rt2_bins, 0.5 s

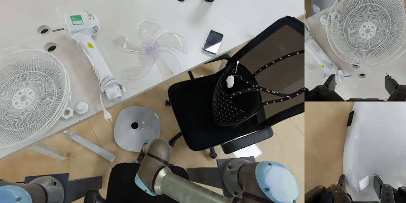R 217 -31 34, 67 4 -74, 74 4 67, 54. L 363 442 1166, 47 -1 -88, 1 100 0, 87. Camera 69 -2 1510, 36 -7 -93, -9 -100 4

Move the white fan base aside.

0 141 129 127 128 124 125 111 128 128 128 128 128 128 1
